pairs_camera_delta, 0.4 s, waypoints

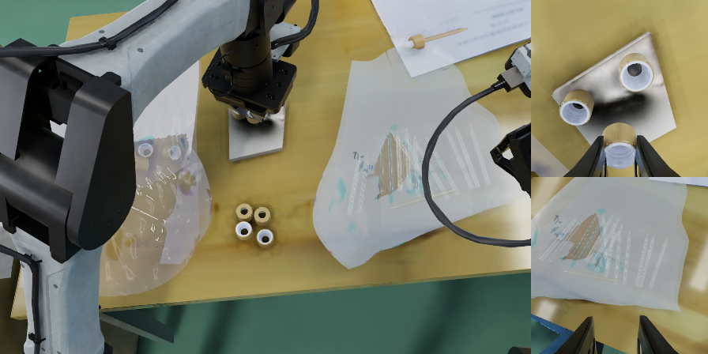R 252 -28 544, -19 -5 98, 88 -45 15, 28. L -16 -92 732, 4 38 92, 92 36 -19, 20. Camera 700, -5 -38 -92

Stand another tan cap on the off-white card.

R: position x=+0 y=+0 z=+0 grip=-1 | L: position x=+4 y=-1 z=+12 rotation rx=-0.3 ry=-0.1 rz=+0.0 grip=-7
